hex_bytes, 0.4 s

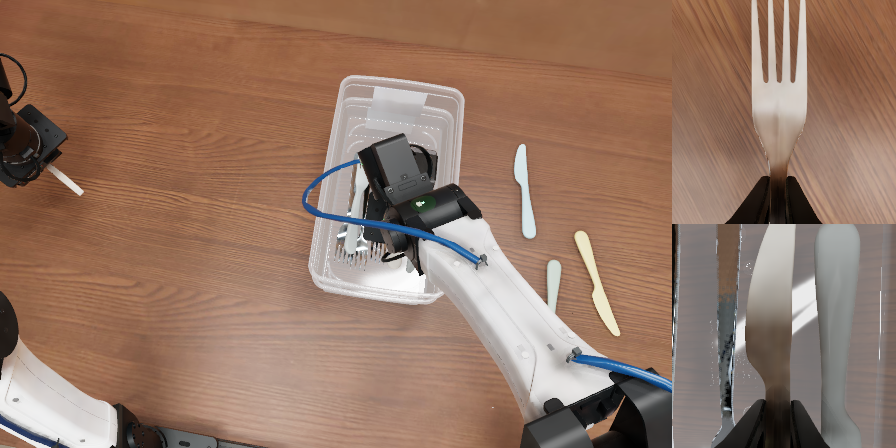R 97 672 227, 6 93 35, 99 -1 -15, 14. L -451 659 318, -28 94 21, 62 1 79, 9. Camera 754, 0 95 31, 100 0 0

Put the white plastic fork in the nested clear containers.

8147FC7D5800800800A7E7448817687E27F9875FFF
